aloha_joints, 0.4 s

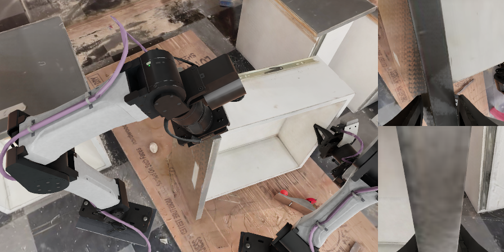R joints -35 120 37 61 -70 -15, 389 -306 227, 79 60 -13, 59 -80 -11, 18. L joints -60 78 98 -87 -8 -89, 153 8 464, 32 -28 -91, 44 -81 40, 31. Camera -153 -20 991, 50 12 -86, 24 -97 0
[-1.050, 1.362, 1.719, -1.520, -0.138, -1.552, 0.34, -0.608, 2.096, 0.650, 1.063, -1.225, -0.256, 0.20]

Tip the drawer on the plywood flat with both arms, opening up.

[-0.599, 1.501, 1.902, -1.566, 0.017, -0.956, 0.28, -0.440, 2.037, 0.757, 0.984, -1.050, -0.142, 0.15]
